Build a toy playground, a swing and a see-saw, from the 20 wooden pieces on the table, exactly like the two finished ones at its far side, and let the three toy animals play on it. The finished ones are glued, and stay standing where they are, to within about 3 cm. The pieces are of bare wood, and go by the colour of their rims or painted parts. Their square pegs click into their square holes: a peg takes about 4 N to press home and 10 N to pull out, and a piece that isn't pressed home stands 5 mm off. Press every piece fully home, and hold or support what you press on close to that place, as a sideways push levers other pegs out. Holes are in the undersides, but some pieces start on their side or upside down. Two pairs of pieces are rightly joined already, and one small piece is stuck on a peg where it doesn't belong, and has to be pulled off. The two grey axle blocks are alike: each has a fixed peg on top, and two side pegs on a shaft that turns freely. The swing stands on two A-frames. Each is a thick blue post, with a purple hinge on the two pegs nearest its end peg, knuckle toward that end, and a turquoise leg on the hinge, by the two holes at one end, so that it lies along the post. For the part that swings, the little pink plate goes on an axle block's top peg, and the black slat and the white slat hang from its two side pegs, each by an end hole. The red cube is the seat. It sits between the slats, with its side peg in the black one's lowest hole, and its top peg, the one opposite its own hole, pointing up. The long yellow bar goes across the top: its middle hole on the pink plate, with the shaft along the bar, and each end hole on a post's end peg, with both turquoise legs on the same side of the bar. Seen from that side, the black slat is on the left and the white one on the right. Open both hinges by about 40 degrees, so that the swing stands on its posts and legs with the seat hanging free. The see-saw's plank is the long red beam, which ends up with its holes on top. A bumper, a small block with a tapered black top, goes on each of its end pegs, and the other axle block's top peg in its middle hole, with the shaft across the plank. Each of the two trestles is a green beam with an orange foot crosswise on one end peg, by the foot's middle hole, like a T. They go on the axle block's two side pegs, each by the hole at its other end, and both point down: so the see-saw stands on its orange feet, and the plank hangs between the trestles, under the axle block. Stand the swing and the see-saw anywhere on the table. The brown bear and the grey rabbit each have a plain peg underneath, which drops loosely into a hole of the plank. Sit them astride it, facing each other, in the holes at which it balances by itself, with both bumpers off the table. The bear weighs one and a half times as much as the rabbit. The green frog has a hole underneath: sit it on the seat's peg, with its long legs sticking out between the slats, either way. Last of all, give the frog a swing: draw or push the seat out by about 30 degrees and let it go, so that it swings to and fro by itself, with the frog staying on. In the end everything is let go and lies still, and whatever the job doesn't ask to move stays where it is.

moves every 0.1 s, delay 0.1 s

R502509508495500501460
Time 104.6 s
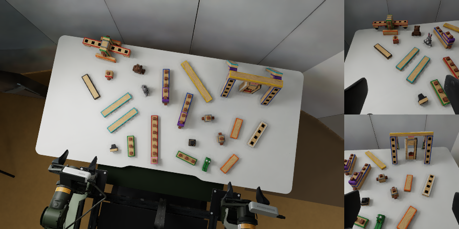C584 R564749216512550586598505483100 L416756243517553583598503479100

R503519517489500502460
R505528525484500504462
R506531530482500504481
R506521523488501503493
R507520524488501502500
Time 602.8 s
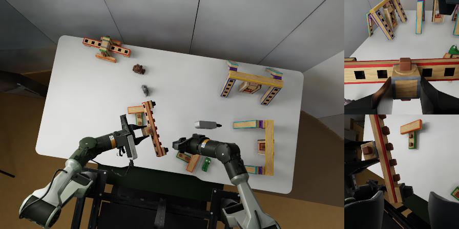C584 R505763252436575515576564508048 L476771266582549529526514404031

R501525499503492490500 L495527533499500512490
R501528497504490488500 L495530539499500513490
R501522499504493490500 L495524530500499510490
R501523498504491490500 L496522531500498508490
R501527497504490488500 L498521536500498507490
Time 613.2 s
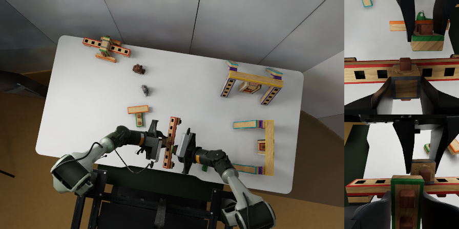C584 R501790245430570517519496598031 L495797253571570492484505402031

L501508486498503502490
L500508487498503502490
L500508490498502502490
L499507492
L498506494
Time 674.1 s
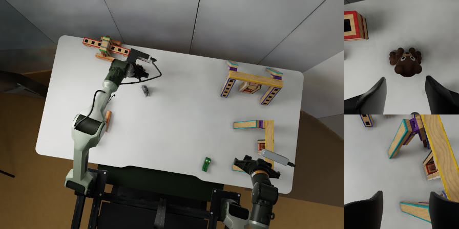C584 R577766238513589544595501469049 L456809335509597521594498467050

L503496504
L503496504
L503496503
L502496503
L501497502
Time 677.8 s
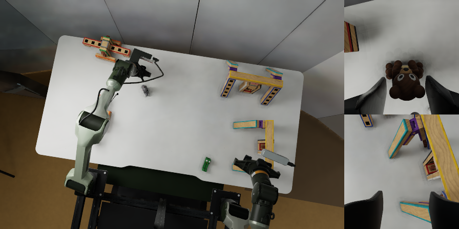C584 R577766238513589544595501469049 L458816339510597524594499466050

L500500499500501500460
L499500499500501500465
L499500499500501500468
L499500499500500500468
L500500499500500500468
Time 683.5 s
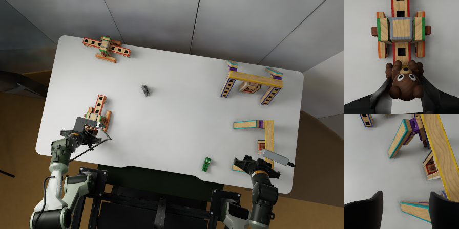C584 R577766238513589544595501469049 L410797264506597524598499479033

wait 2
L500502502495500501490
L500504503491501502490
L500505501491500502490
L499507497493501502490
L498508494495500501490
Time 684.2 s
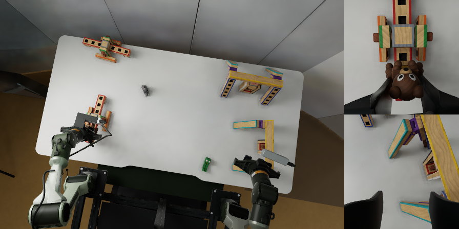C584 R577766238513589544595501469049 L409797266505598520598499480033

L498506494496500501490
L498504495
L499503495
L499503495
L499503495
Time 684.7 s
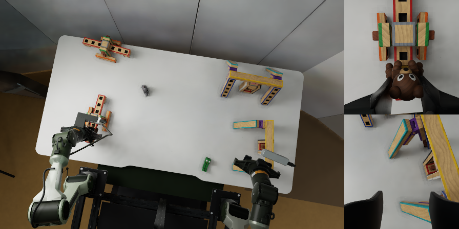C584 R577766238513589544595501469049 L409798266505598518598499480033

L499503495
L499503495
L500503496
L500502496
L501502497
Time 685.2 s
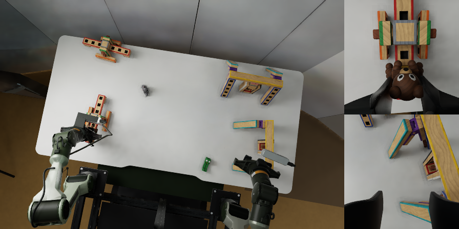C584 R577766238513589544595501469049 L409798266504598517598499480033

L500501498
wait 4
L500499499
L499497499
L499499499
L499500500
hold
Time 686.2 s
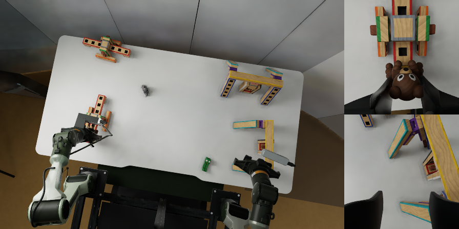C584 R577766238513589544595501469049 L409798264505599515598498480033

hold
L499499502
L499499502
L499499502
L499499502
L499499503
L500499502
L500499502
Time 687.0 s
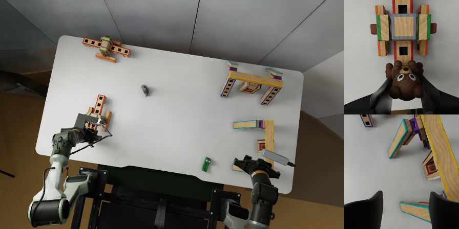C584 R577766238513589544595501469049 L409799264504599515598499480033

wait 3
L500500501500501500490
L500501501
L500502501
L500503501
L500503500
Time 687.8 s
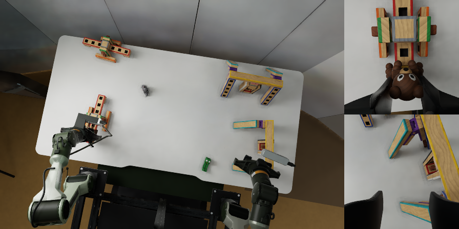C584 R577766238513589544595501469049 L409798265504598517598499479033

L500504499500500499490
L501505498
L501505498
L501506498502499498490
L501507498503499498490
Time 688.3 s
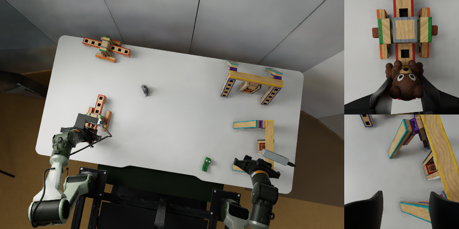C584 R577766238513589544595501469049 L408799265504598518597500478033

L501507498505499498490
L502506500506499498490
L501505501507499498490
L501505501507499497490
L501505500506499497490
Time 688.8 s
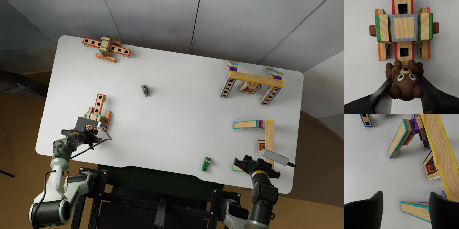C584 R577766238513589544595501469049 L409802264506596525597500478033

L501505501506499498490
L501505500506499498490
L500505500507499498490
L500505500507499498490
L500506500506499498490
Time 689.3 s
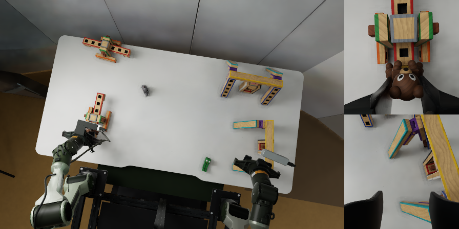C584 R577766238513589544595501469049 L409804264509594534597499477033

L500504500504499498490
hold
hold
hold
hold
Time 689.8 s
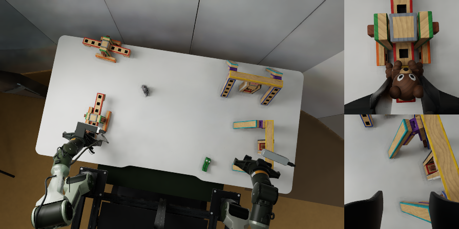C584 R577766238513589544595501469049 L409805265510592538597499477033

hold
L501501500500499500516
L500501500500499500516
L500501500500499500514
L501501498
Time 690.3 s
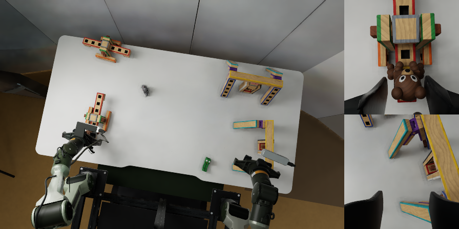C584 R577766238513589544595501469049 L408805265509592539598499478047

L502501498
L502501498
L502501498
L501501498
L500489493
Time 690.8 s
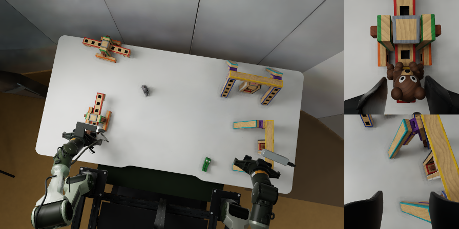C584 R577766238513589544595501469049 L409805265509592539598499479047

L499477489
L501463499498507500500
L503455512498511501500
L508461528497515502500
L512473535496517502500
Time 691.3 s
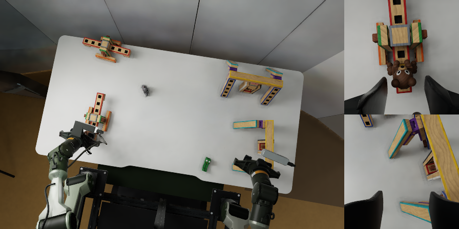C584 R577766238513589544595501469049 L410792267512592536595499470047

L513484531496515502500
L517492530494515502500
L520494531494516502500
L519495530495515502500
L522497530496515502500
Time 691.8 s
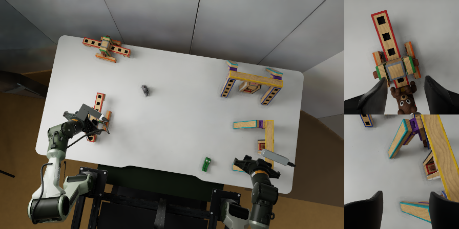C584 R577766238513589544595501469049 L417789280517595525587498450047

L525499531495516503500
L526500530495516503500
L527501529496515503500
L529503528496515503500
L531504529497515503500
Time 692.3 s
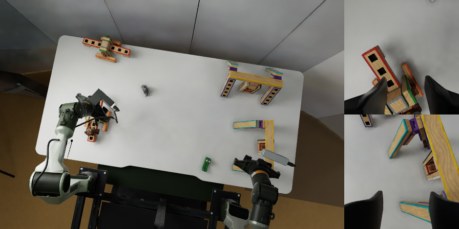C584 R577766238513589544595501469049 L428791293518597516575497433047

L521502520498511502500
L522503518498510502500
L526505519498511503500
L533507524499514504500
L524504517499510503500
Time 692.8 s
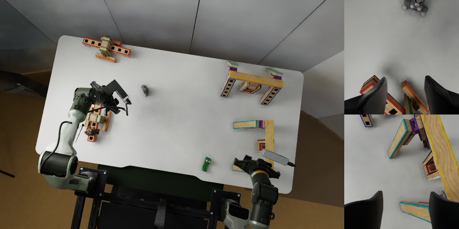C584 R577766238513589544595501469049 L438794301517598511564497424047

L524505516499509502500
L527506517499510502500
L534508520500512503500
L525505514500509502500
L525506513500509502500
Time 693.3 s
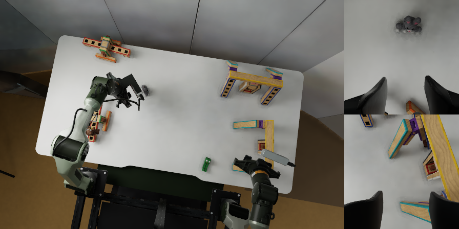C584 R577766238513589544595501469049 L451798308516599507553498415047

L526508513500508502500
L528509515501509503500
L526508511501508503500
L519508508500506502500
L513508506500504502500
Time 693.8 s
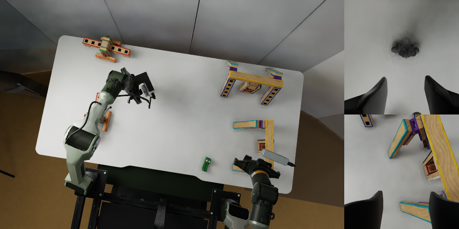C584 R577766238513589544595501469049 L462803313513599506543499410047

L510508505500503501500
L508506504500503501500
L507504504
L507502505501503501500
L507502504
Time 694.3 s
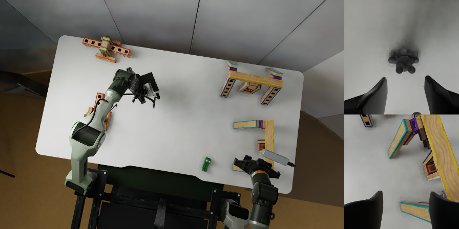C584 R577766238513589544595501469049 L465808314512599504540499408047

L507502504
L506502504
L504500504
L502497504
L501496504
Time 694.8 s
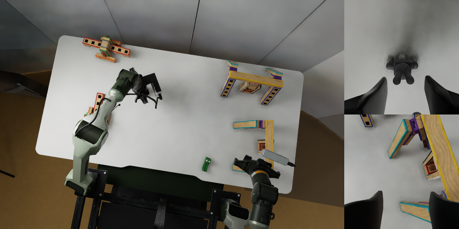C584 R577766238513589544595501469049 L467810313512599503539498408047

L501495504
L500495504
L500495503
L500496502
L500497502
L500498501
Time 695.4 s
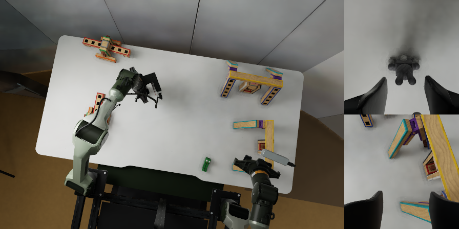C584 R577766238513589544595501469049 L467809314512599504539499408047

L500498501
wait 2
L501506500
L501511500
L502514500
L501514500
L501514500
L501514499
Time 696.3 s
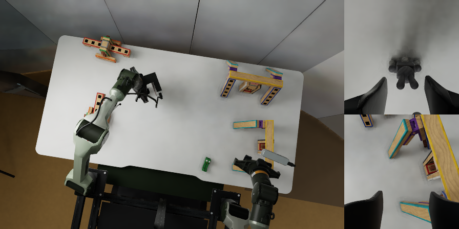C584 R577766238513589544595501469049 L467811315511599504539499408047

L502514499
L502515498
L502516498
L502514498
L501510498
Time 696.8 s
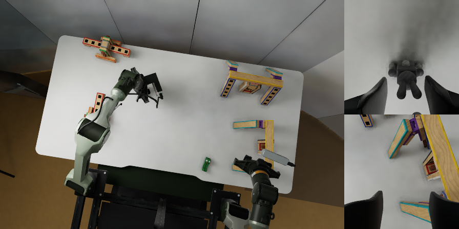C584 R577766238513589544595501469049 L468815315511599505539500408047

L501508498
L501506498
L501506497
L501506497
L500506498
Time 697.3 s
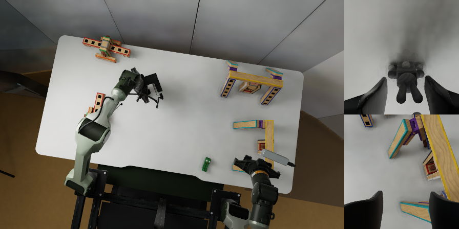C584 R577766238513589544595501469049 L468815315511599505539500408047

L500504499
hold
hold
hold
hold
L500500500499501500460
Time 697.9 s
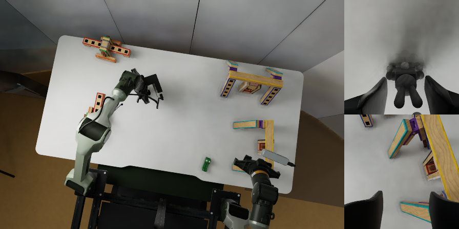C584 R577766238513589544595501469049 L468817315511599504539500408047

L500500500500501500460
L500499500500501500467
L500499500500500500475
L500499500500500500475
L500499500500500500475
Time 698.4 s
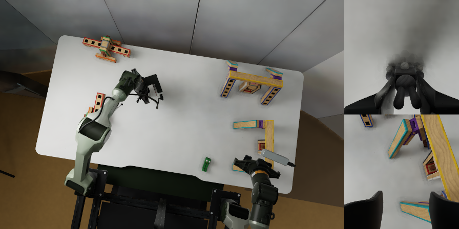C584 R577766238513589544595501469049 L468817315511599504538499408027

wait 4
L497487500500499500490
L495474501500497499490
L481464502502490499490
L467458503503482498490
L458463502504477498490
L455471500503476498490
L465481499502482499490
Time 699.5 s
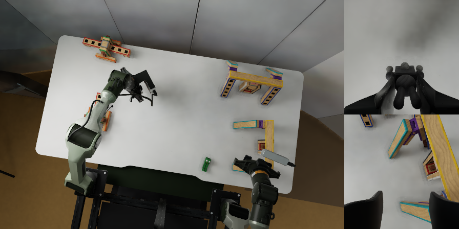C584 R577766238513589544595501469049 L459804314512599508553500415027

L466482500504482498490
L464481500505481498490
L470484501504483499490
L468484500504482498490
L464484497505480498490
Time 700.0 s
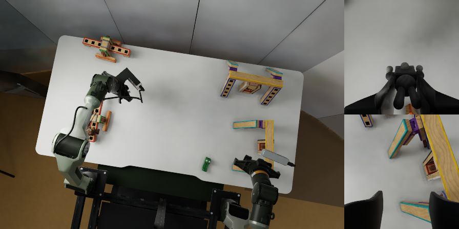C584 R577766238513589544595501469049 L445798312512599512572500431027

L470487497505484499490
L468487496505482499490
L466487495505480498490
L473489496504484499490
L472491496504484499490
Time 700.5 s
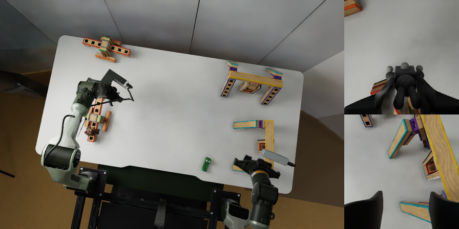C584 R577766238513589544595501469049 L433794309511598518586500450027

L474492495504485499490
L475493493504485499490
L479494496503488500490
L483497497503490500490
L486500498503492500490
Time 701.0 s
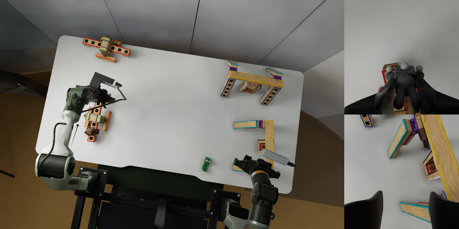C584 R577766238513589544595501469049 L424792305509597521595498467027

L487502498503493500490
L489502499503494500490
L489502500503495501490
L490501500502495501490
L490501499502495501490
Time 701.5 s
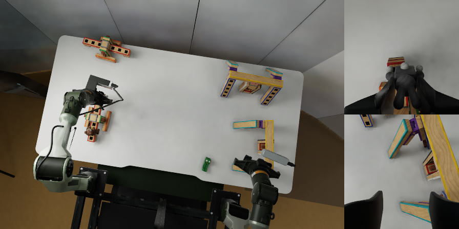C584 R577766238513589544595501469049 L421794303508597522596498473027

L492500500503496500490
L493499502503497501490
L495498503503498501490
L496497504503499501490
L497497504
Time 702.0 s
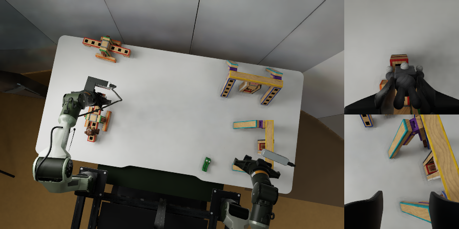C584 R577766238513589544595501469049 L419795302508597522597498477027

L497497503
L497497503
L497498502
hold
hold
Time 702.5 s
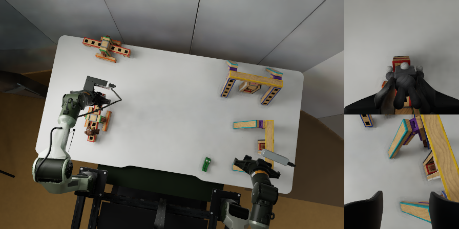C584 R577766238513589544595501469049 L418794303507597524597499477027

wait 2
L500503499
L499506499501499500490
L499508498
L499507499
L499506500
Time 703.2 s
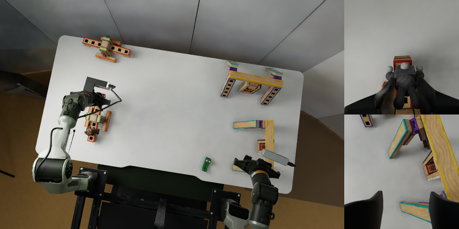C584 R577766238513589544595501469049 L418796303506596526598499478027

L499505500
L499504500
L500504499
L500504499
L500504499
L500504499
L500503499
L500503499
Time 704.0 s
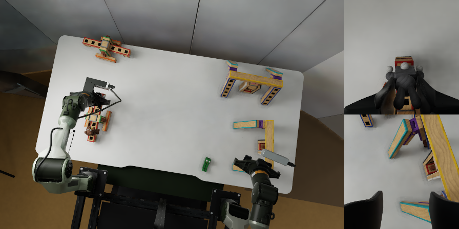C584 R577766238513589544595501469049 L417796303506596526598500479027

hold
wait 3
L500501500
L500501501
L500502501
L501502501
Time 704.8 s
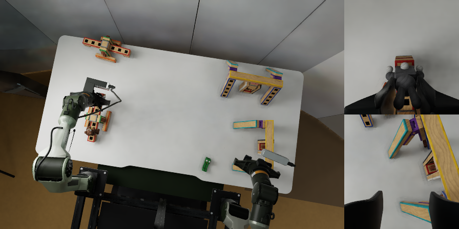C584 R577766238513589544595501469049 L417797303506596526598500478027

L501502501
hold
L501503500
L501504501
L502505501
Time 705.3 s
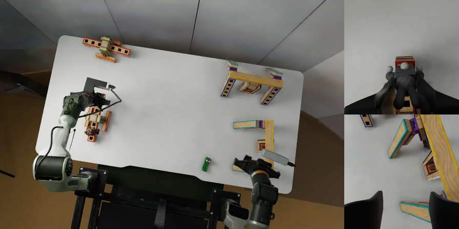C584 R577766238513589544595501469049 L417798303506596526598500478027

L503506501500501499490
L503504500
L503502500
L502500500
hold
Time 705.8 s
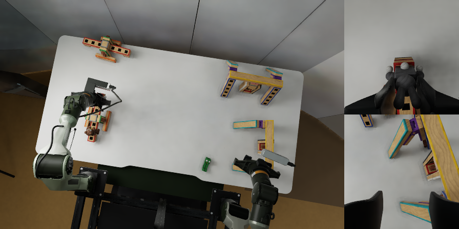C584 R577766238513589544595501469049 L417800303506596525597499477027

hold
hold
hold
hold
L501503501497500501490
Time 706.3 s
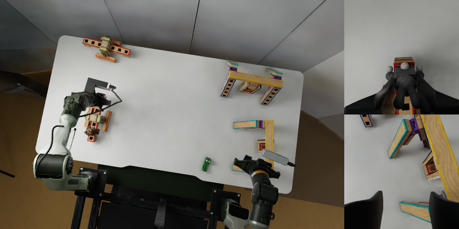C584 R577766238513589544595501469049 L418800303507596526597499477027

L501506501494499501490
L500507501493499502490
L500507501491499503490
L500507500490500503490
L500505500491500503490
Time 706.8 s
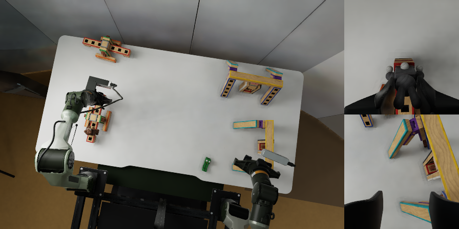C584 R577766238513589544595501469049 L418803303506598518598498479027

L499502500494500502490
L499500500497500502490
hold
hold
hold
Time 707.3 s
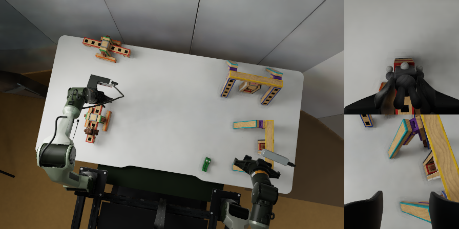C584 R577766238513589544595501469049 L418804303504599513598498479027

hold
hold
hold
hold
hold
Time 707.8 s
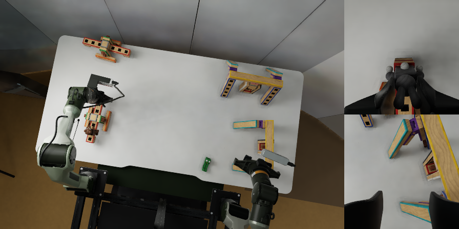C584 R577766238513589544595501469049 L418804303503599512598499479027

R490509502498499504488 L500500500500500500516
R481519504496499507488 L500500500500500500516
R472528504494499509492 L500500500500500500514
R467532505493499511500
R473527504494500509500
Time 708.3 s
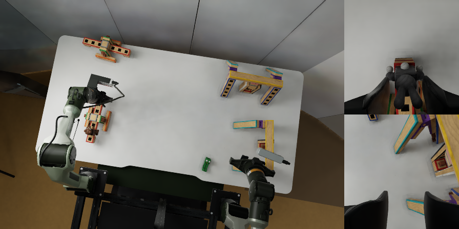C584 R572771239507591541595506470038 L418804303503599512598499479041

R473527502493500508500 L500490498
R470529500491500508500 L499480497
R473526499492500507500 L499478497
R473527496491500506500 L497471489
R473528494490500506500 L496467481501498500500
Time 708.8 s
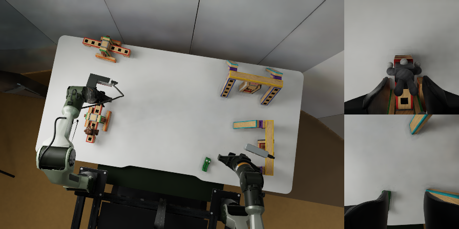C584 R561782238498595530595512470037 L418799303503599512598499479041

R474526494491500505500 L495468478
R475527491490501505500 L493474469502496500500
R475527489489501504500 L490479462503495500500
R475527488489501503500 L489481460503494500500
R476528486488501502500 L489480461506494500500
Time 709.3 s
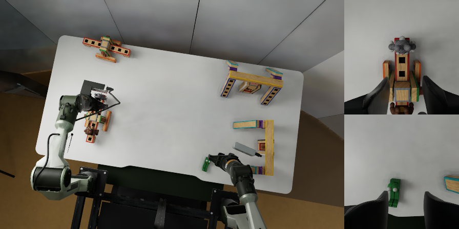C584 R551793235492598517594513468037 L416787293503599515598500482041

R476529484488501501500 L489479462508493500500
R478528484488501500500 L490479463509493500500
R479528482488502499500 L490478467511493500500
R481526482489502499500 L491480471512494500500
R484524483490502498500 L492483475511495500500
